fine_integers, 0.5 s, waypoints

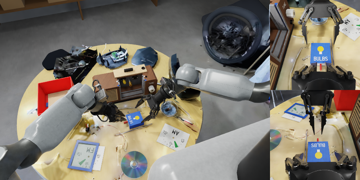R 459 12 56, 1 71 -71, 100 -1 1, 89. L 459 88 66, 0 -57 -82, -100 1 0, 24. Camera -6 195 891, 58 -20 -79, -33 -94 0
45856,1243,5622,-17687,-17606,-7369,8854,45853,8806,6617,18628,-18800,5908,2384

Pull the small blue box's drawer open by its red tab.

45746,1362,2466,-17699,-17573,-7344,8908,45832,8832,6625,18622,-18793,5911,2414
